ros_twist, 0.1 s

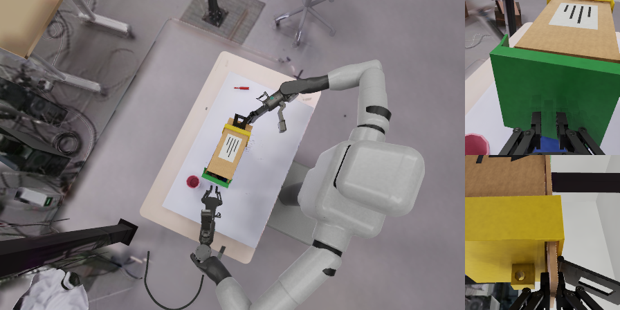R 411 -124 213, 48 87 -1, -1 1 100, 5. L 408 170 168, 29 -94 -17, -95 -30 0, 16. Camera 313 192 1240, 8 -17 -98, -91 -42 0

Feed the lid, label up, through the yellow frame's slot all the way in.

right_twist: {linear: {x: 0.000, y: 0.000, z: 0.000}, angular: {x: 0.00, y: -0.01, z: -0.03}}
right_gripper: {position: 0.017}
left_twist: {linear: {x: 0.000, y: 0.000, z: 0.000}, angular: {x: 0.00, y: 0.00, z: 0.00}}
left_gripper: {position: 0.016}
